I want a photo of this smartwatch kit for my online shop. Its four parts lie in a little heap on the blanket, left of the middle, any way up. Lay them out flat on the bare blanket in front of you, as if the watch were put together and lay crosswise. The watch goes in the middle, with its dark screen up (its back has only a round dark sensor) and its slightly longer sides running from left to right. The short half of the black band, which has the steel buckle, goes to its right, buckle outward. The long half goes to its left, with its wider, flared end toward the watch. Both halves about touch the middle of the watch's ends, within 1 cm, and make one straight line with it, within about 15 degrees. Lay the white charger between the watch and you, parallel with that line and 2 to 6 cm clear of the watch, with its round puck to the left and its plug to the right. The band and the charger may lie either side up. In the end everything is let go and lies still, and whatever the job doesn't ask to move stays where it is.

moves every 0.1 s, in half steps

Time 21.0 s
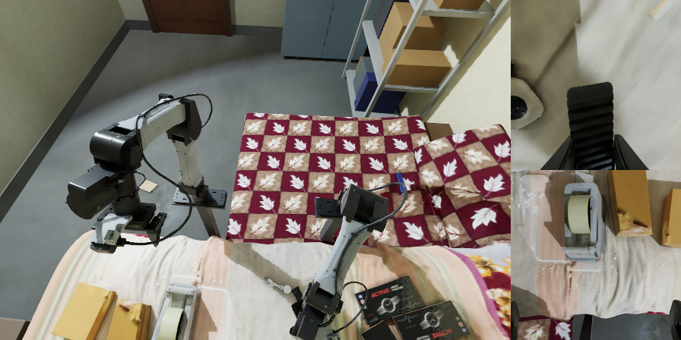C557 R427657296497588453400501510098 L541738264506600493412502453025

L491532493511378511490
L494534497513378509490
L494552497513400507490
L491572495512422503490
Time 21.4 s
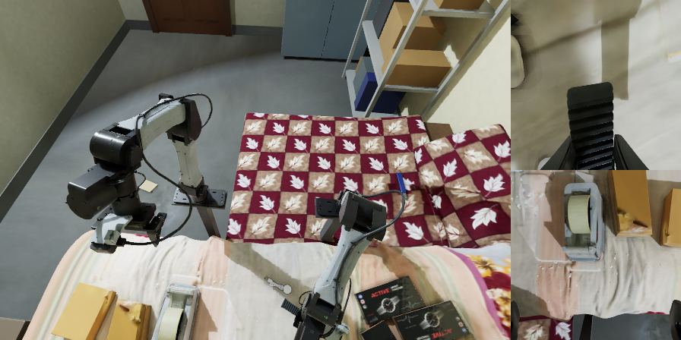C557 R427657296497588453400501510098 L540740261503600498448500414025

L496582502512452501490
L501582506510472499490
L503572508506484499490
L505568512508492497490
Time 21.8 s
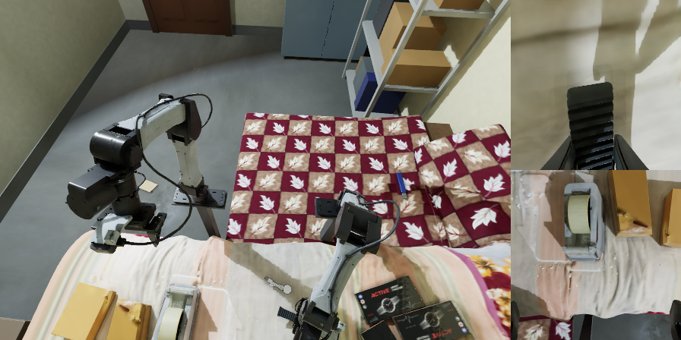C557 R427657296497588453400501510098 L538748259501600499462499408025

L510558519510494495490
L512550523512496495490
L510540521510498497490
L510536519508498497490
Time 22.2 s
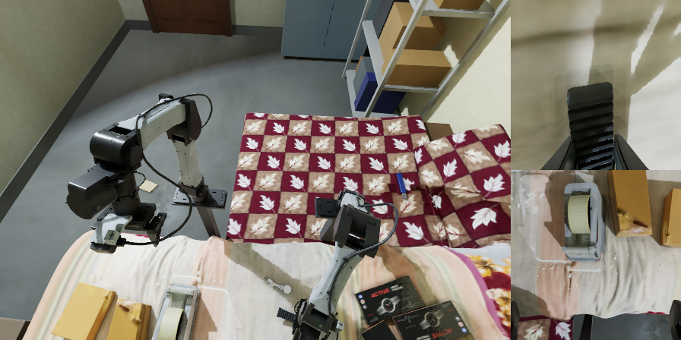C557 R427657296497588453400501510098 L538750259502600499463500407025

L510536521508498497490
L512536523510498495490
L512534523510498495490
L510524517508500497490
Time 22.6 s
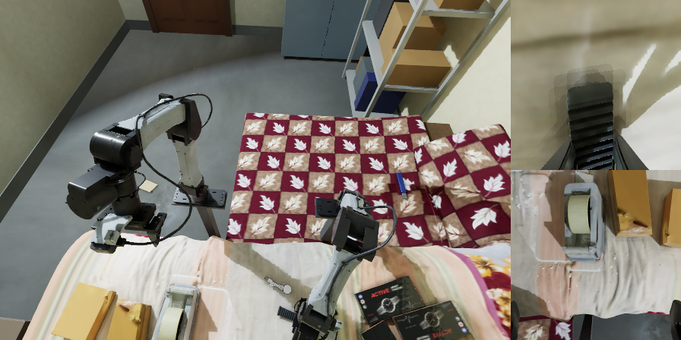C557 R427657296497588453400501510098 L539754261503600502463503407025

L505510508
hold
hold
hold
L498500498500500500522
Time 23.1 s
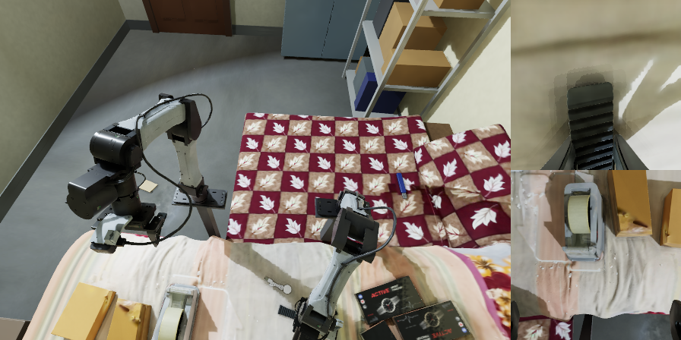C557 R427657296497588453400501510098 L540755262503600503464504407027

L498500498500500500522
L498500498500500500515
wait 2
L498498496
L495452488492500503500
L490408481486500505500
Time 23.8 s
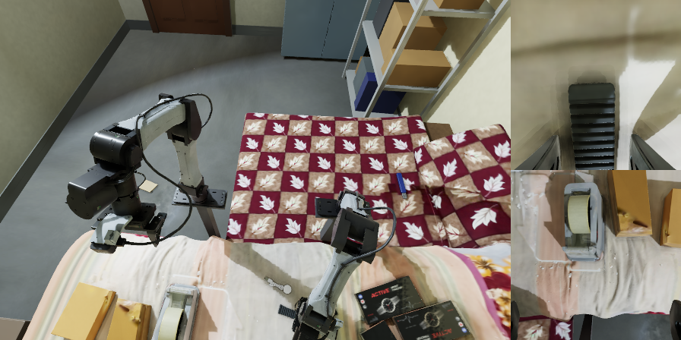C557 R427657296497588453400501510098 L540754262504600505464506407045

L503406492492514503500
L512414497494528501500
L516438498498558498507
L520456502500584496507
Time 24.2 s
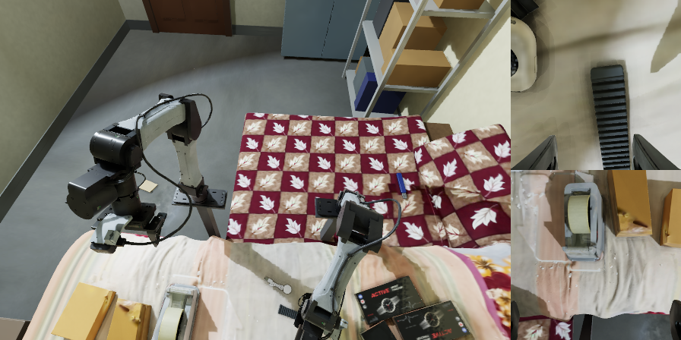C557 R427657296497588453400501510098 L542747265505600507450509414050

L524460500500602496508
L528456501499610494505
L535454505501614494507
L539454510503616494505
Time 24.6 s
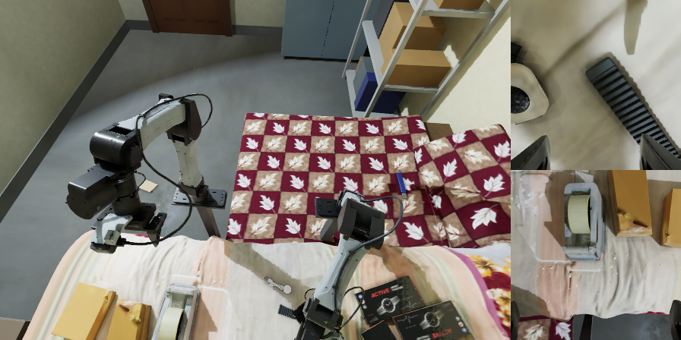C557 R427657296497588453400501510098 L545744266509599507414511449059

L543456510505618493507
L543456512507618493505
L541458512509618493507
L541458512509618493506
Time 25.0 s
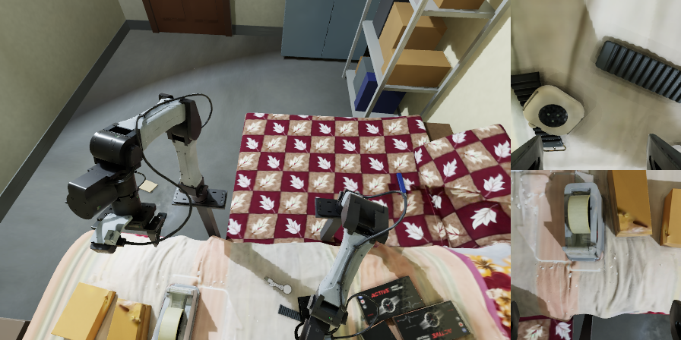C557 R427657296497588453400501510098 L550741269514599508401514503067

L539460512511614493507
L539458510511608493500
L533462507510588495500
L529466505506572495500
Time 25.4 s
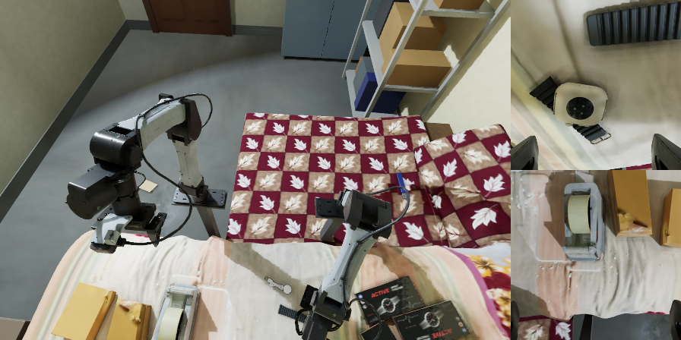C557 R427657296497588453400501510098 L554739271519598508414512550072

L520470502502546498500
L516472500498528498500
L512474499496516498500
L512474499496510496500
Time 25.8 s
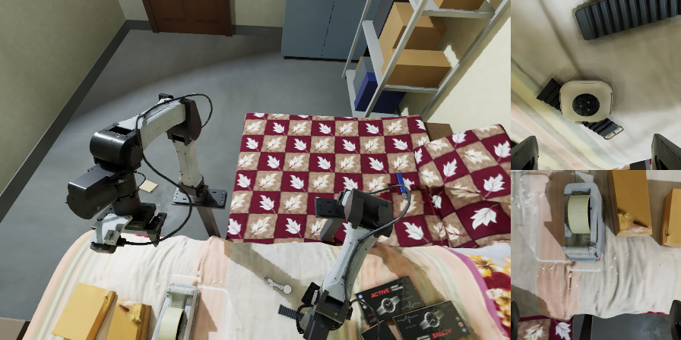C557 R427657296497588453400501510098 L555738271520598508422511561072

L510474499494506497500
L510474499494504497500
L508480499494502499500
L504488500
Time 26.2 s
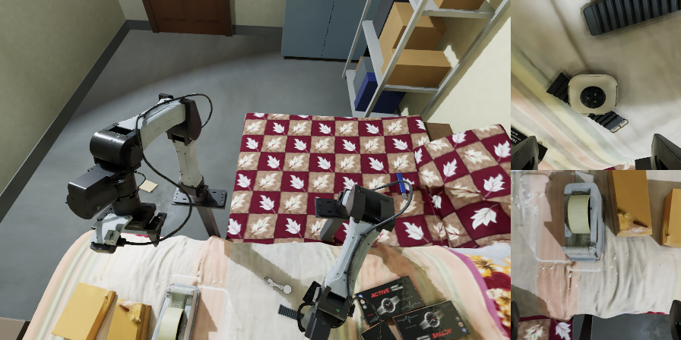C557 R427657296497588453400501510098 L556735271520598505423513563072

L504498502
hold
hold
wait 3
L504520502
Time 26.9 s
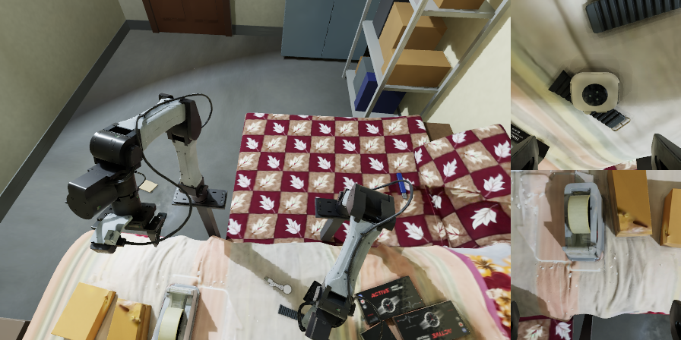C557 R427657296497588453400501510098 L556735271521598505423514563072

L508540501
L512556503
L512560503
L513564509506500499500
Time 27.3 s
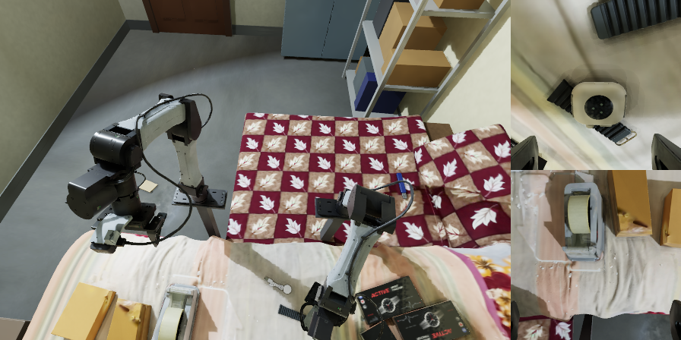C557 R427657296497588453400501510098 L558740271520598502423514562072

L509554511508500497500
L507548511508500497500
L505544506506502499500
L505544508506502499500
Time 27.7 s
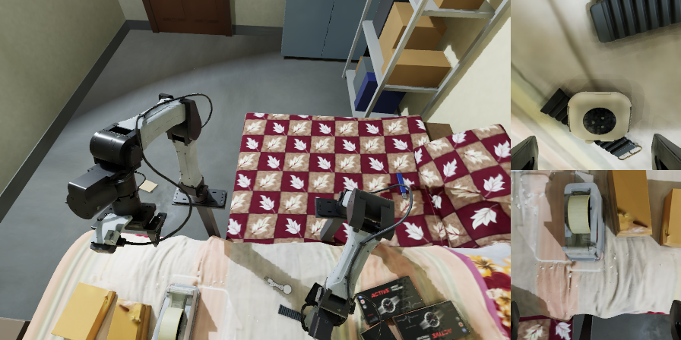C557 R427657296497588453400501510098 L559745271520598502423514562072

L507540509508500497500
L505540510508500497500
L505540508
L505542508
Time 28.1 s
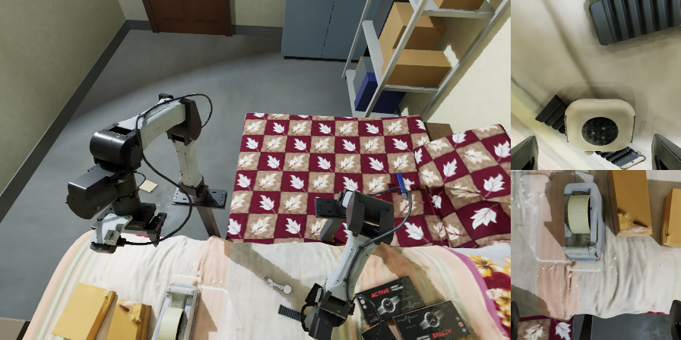C557 R427657296497588453400501510098 L559748271520598503423514562072

L505542510
L505536510506502499500
L505530510
L503524508
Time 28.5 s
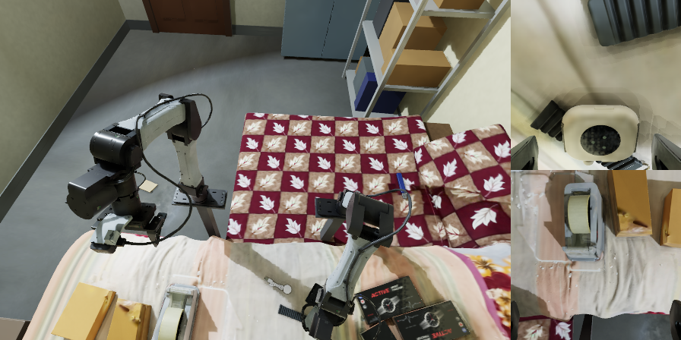C557 R427657296497588453400501510098 L560750271520598503423514562072

L501522506
L501522506
L499522506
L501520506
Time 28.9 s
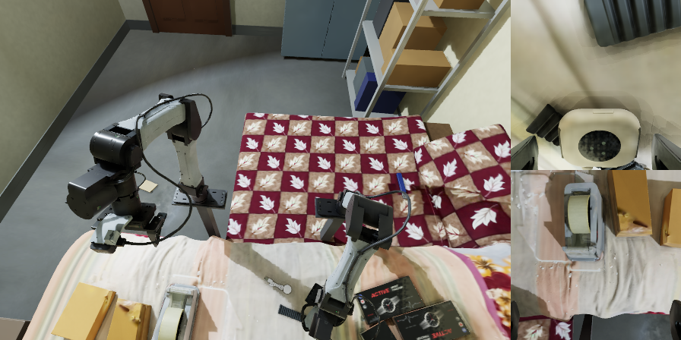C557 R427657296497588453400501510098 L560751272520598505423513563073

L498512504
L498504500
hold
hold
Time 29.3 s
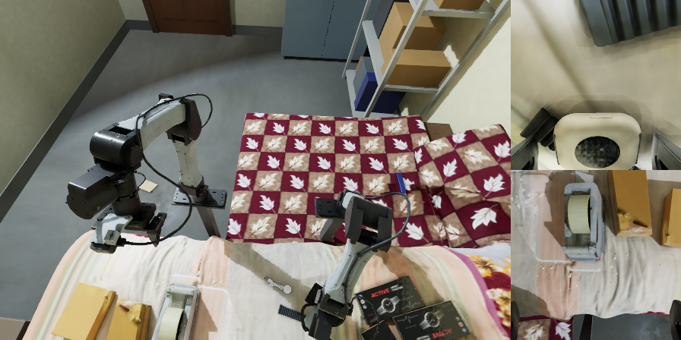C557 R427657296497588453400501510098 L560752272521598505423513563073

L498502500500498500463
L498500498500498500463
L498500498500498500482
L498500498500500500488
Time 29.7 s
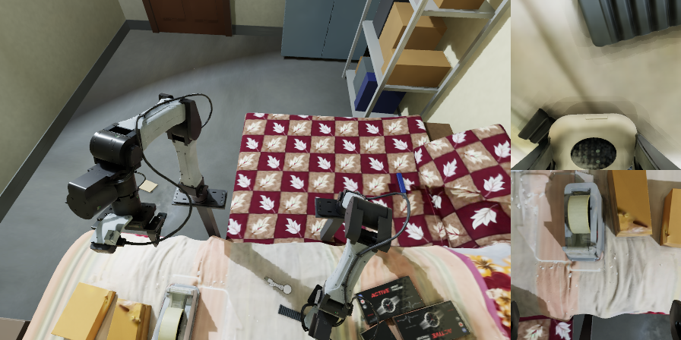C557 R427657296497588453400501510098 L560752272521598506423513563049

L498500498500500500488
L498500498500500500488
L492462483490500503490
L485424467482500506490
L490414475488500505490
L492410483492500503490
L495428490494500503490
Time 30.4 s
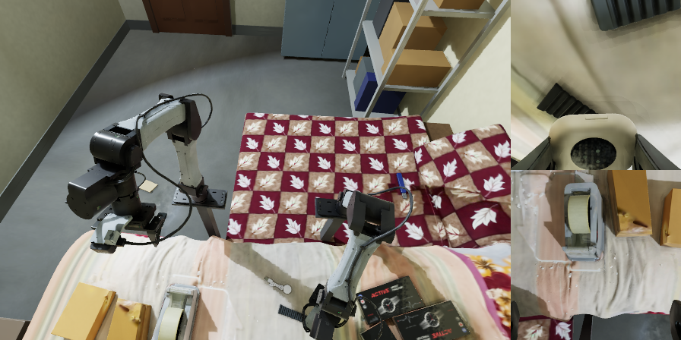C557 R427657296497588453400501510098 L560745272521598507423512563044

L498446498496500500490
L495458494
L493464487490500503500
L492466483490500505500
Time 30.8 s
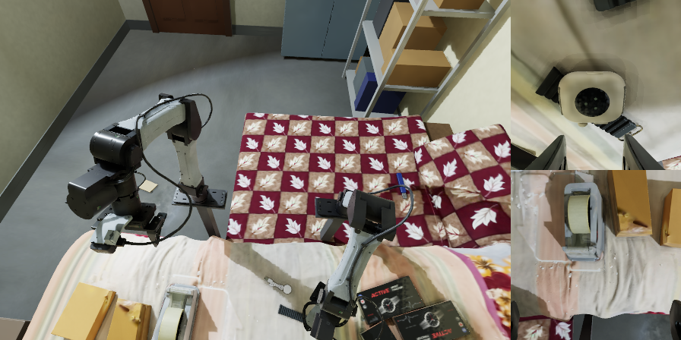C557 R427657296497588453400501510098 L561743274522597509423511563037

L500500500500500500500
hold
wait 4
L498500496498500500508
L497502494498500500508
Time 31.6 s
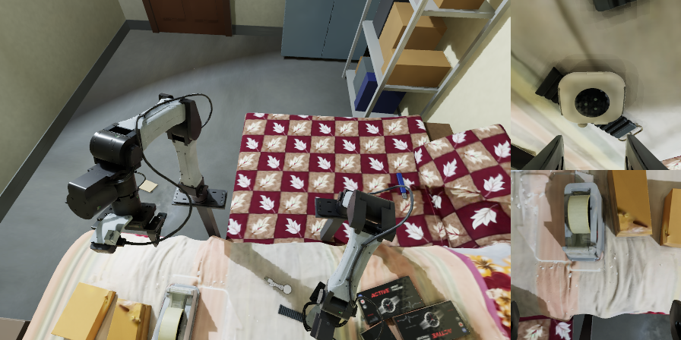C557 R427657296497588453400501510098 L561743274522597510423511563042

L497506490496502500523
L495512486496502500519
L495514488496504500521
L497516490496504498513
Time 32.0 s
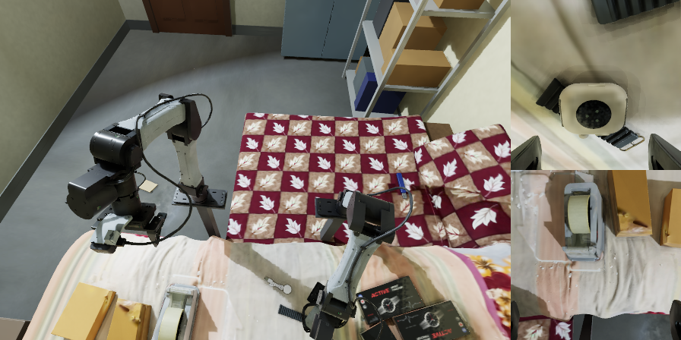C557 R427657296497588453400501510098 L560745272522597508423512563071

L501518492496504498507
L504524498
L508526503
L511520509
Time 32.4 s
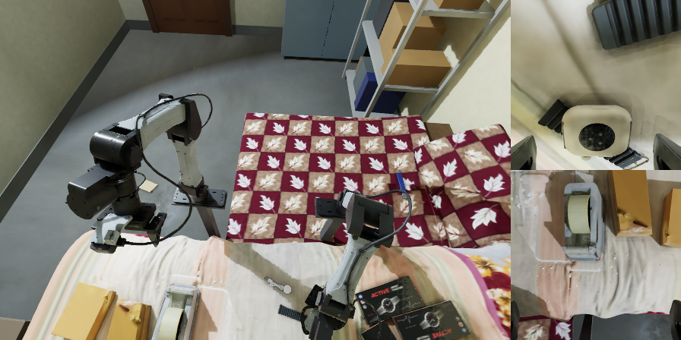C557 R427657296497588453400501510098 L560748270520598505423513563075

L513518511504502496500
L511520509
L513524511
L513524513504502496500
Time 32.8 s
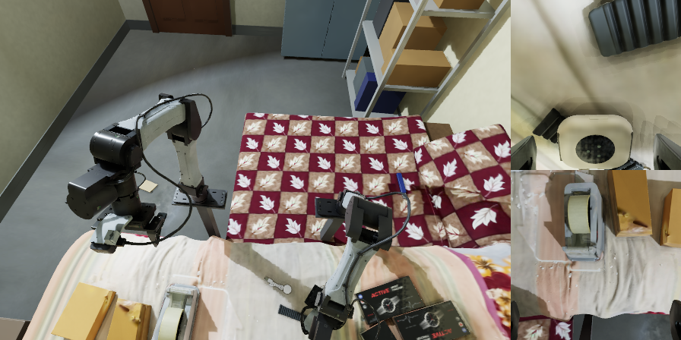C557 R427657296497588453400501510098 L560750270520598505424513563075

L513518513504502496500
L513512511
L513508509
L511508509
L511508509
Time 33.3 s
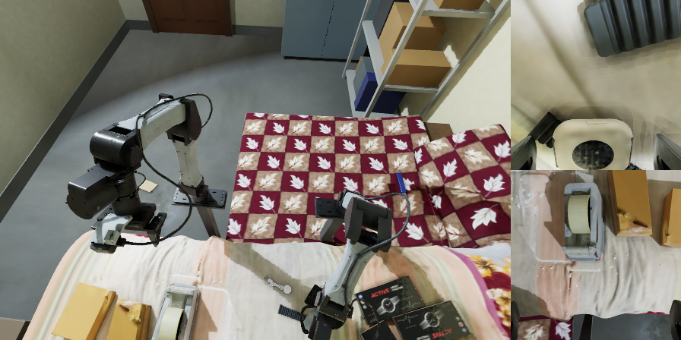C557 R427657296497588453400501510098 L560751271521598505424513563075

L511508509
L511506507
L508502503
L506500499
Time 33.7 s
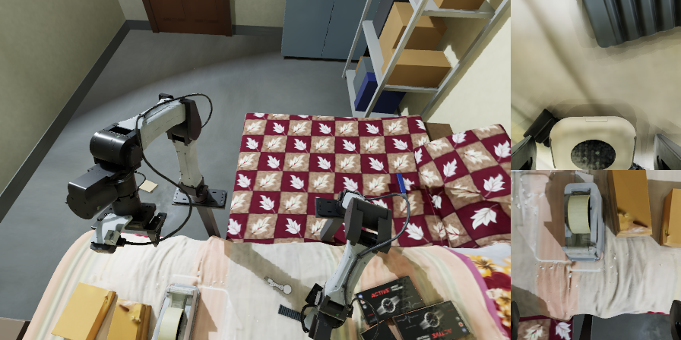C557 R427657296497588453400501510098 L561752272522597506424513564075

hold
hold
hold
hold
L498500500500500500461
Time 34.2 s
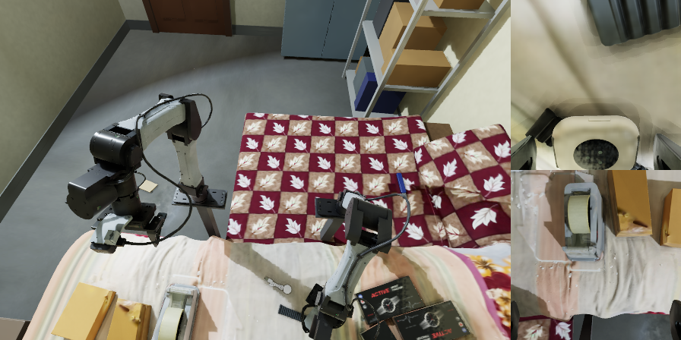C557 R427657296497588453400501510098 L561752272522597506424513564065

L498500500500500500461
L500500500500500500481
L498500500500500500488
L498500500500500500488
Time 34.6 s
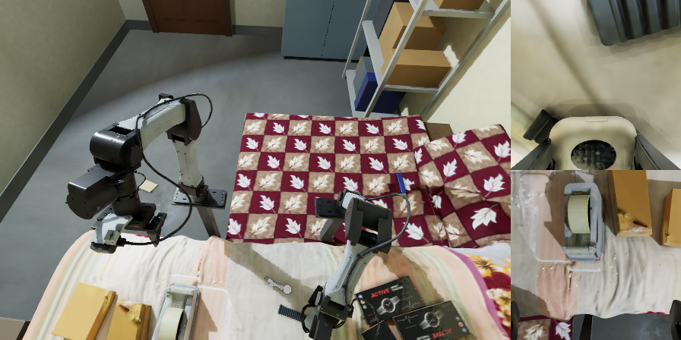C557 R427657296497588453400501510098 L561752272522597506424513564049

L500500500500500500488
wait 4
L492462485492500503490
L487426469485500508490
L490416477488500505490
L492410483492500503490
L493428487494500503490
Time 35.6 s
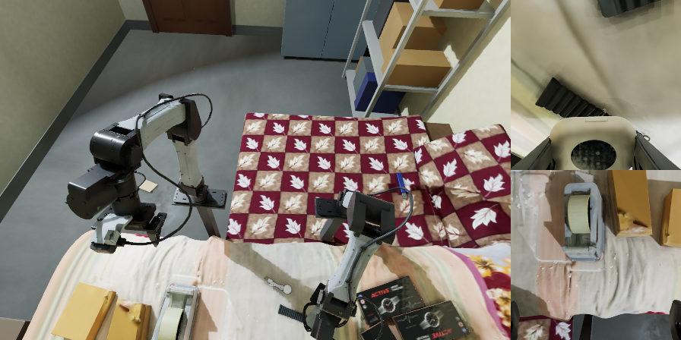C557 R427657296497588453400501510098 L562745273523597508425513564049

L495444488494500503490
L492454483492500503490
L490458477488500505490
L487462473486500505490
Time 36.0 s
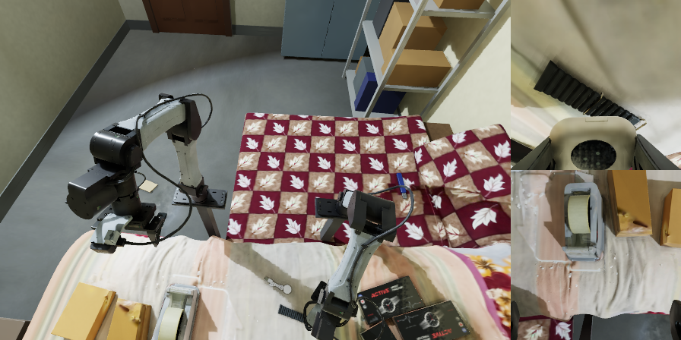C557 R427657296497588453400501510098 L563743275524596511425512565049

L490462475488500505490
L490464475488500505490
L490464475488500505490
L490470477488500505490
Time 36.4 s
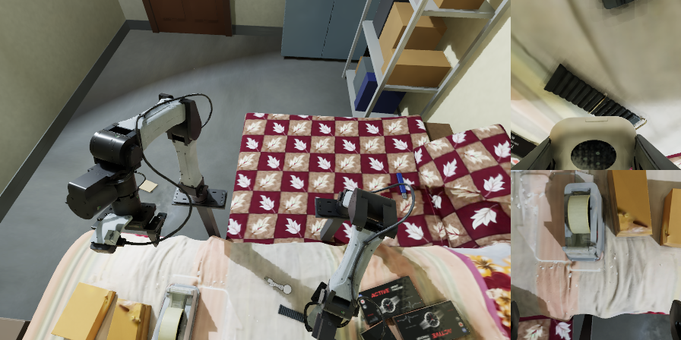C557 R427657296497588453400501510098 L562740272523597507425513564049

L495482488494500503490
L498494498
hold
hold
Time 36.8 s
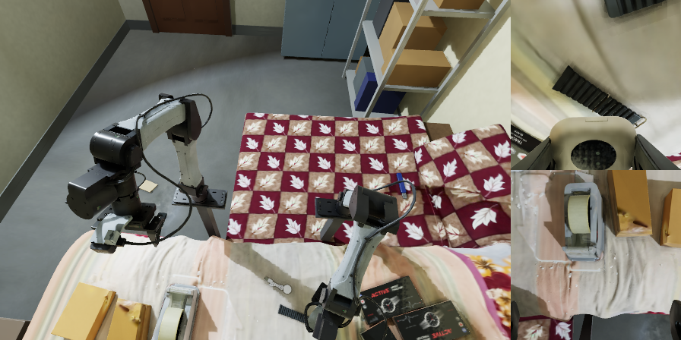C557 R427657296497588453400501510098 L561739271522597506424514564049

hold
L488494499495508511490
L478486498492516523490
L456470500484530542490
L441462510479542558490
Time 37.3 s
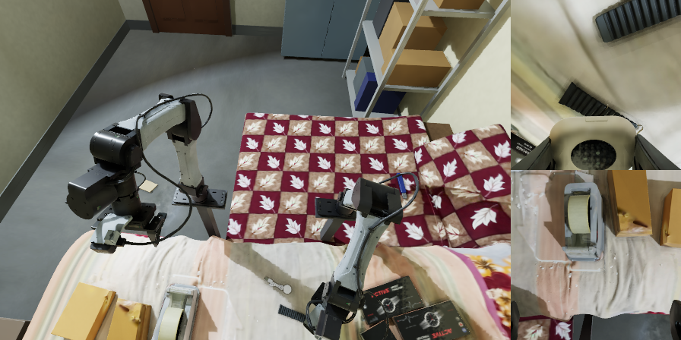C557 R427657296497588453400501510098 L557734268510599494428512569049

L429458517476556567490
L422458522474564569490
R515512492491494495500 L418464526470572565490
R531522487483488488500 L418468528466576562490
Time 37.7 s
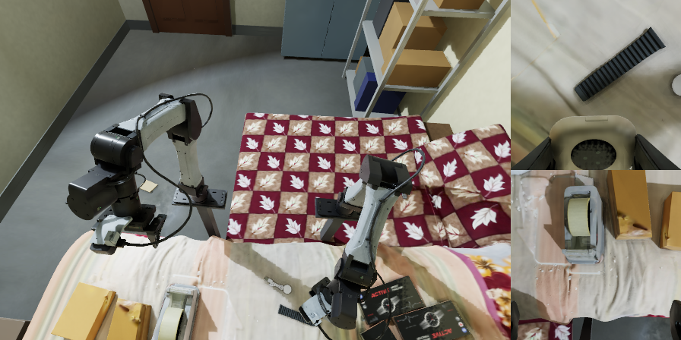C557 R428659295497587451400502509098 L547725266473592473448509585049

R564544478468474477500 L419470532459578558490
R592552473455464468500 L421470532455580555490
R618564471452450458492 L423470536452580549490
R634570471451440454492 L423470538448580545490
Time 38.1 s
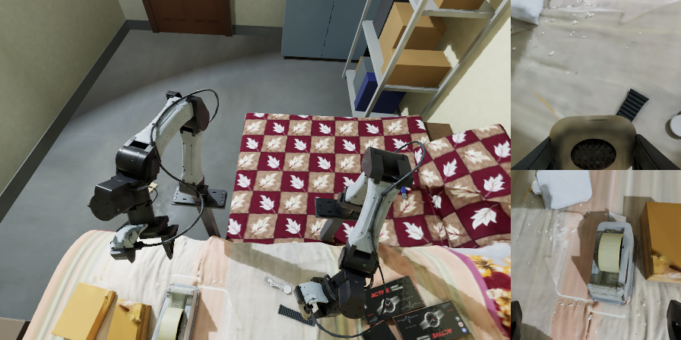C557 R438668288515569430401513491093 L535719265440571463477528593049

R640576471453430452493 L425472537442578544490
R644578476457426452500 L429474539440578540490
R645576482459422454494 L434488545443576534490
R644576488464420455500 L438502548445576529490
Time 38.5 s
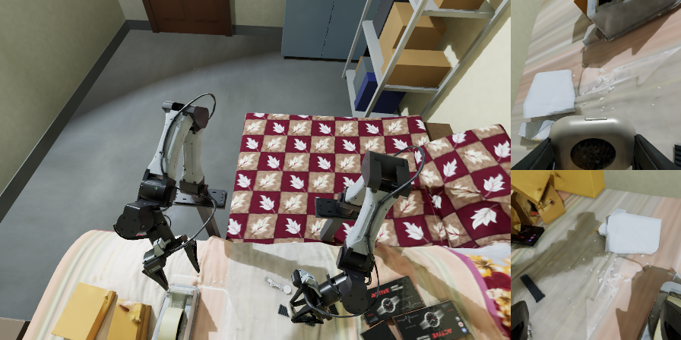C557 R456679278552537423414518452085 L524709263415541465499564577049

R640588493472416460494 L440506548440572528490
R636594497481412466500 L440506548437568530490
R633596499483410471495 L442508548434568524490
R627592500480408476500 L441514552437568518490
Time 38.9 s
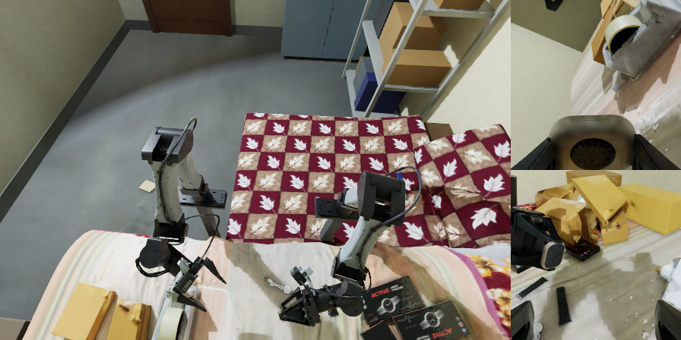C557 R476693271584513447445512417078 L515706263403517481507590543049

R619582503480410482495 L438504544431566519490
R610564495479414486500 L441496536428560523490
R595536501485436491500 L455506536446548519490
R583526506495456494500 L469518535465538511490
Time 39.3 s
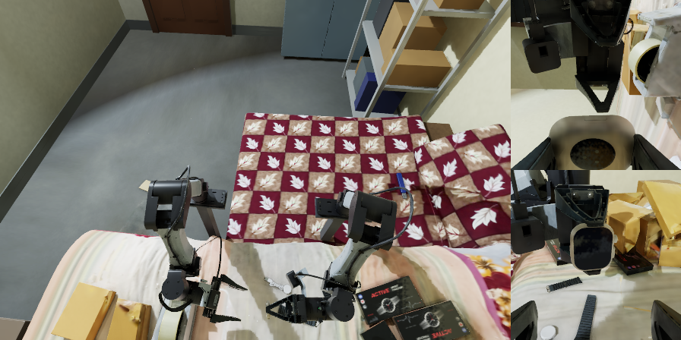C557 R493704268598502481481502402074 L507702265400502502502600503049

R575508507500474496500 L483524532486528503490
R570504499502486498500 L491524527496518500490
R564504498504494500500 L492526525502514500490
R557504490 L494528521504510500490
